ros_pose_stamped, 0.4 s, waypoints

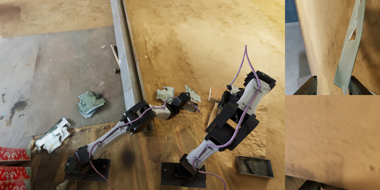R 271 -402 290, 13 24 -96, -29 -92 -27, 25. L 459 -296 83, 77 -52 -38, -29 25 -92, 31. Camera -134 -44 1023, 53 3 -85, 5 -100 0
right_pose: {position: {x: 0.2714, y: -0.4015, z: 0.2898}, orientation: {x: -0.979, y: 0.152, z: -0.046, w: 0.131}}
right_gripper: {position: 0.0246}
left_pose: {position: {x: 0.4589, y: -0.2964, z: 0.0826}, orientation: {x: -0.371, y: 0.743, z: -0.485, w: 0.274}}
left_gripper: {position: 0.0310}

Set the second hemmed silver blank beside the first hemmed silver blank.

right_pose: {position: {x: 0.2708, y: -0.4017, z: 0.2900}, orientation: {x: -0.978, y: 0.156, z: -0.047, w: 0.133}}
right_gripper: {position: 0.0000}
left_pose: {position: {x: 0.4532, y: -0.2734, z: 0.0221}, orientation: {x: -0.391, y: 0.774, z: -0.434, w: 0.245}}
left_gripper: {position: 0.0519}
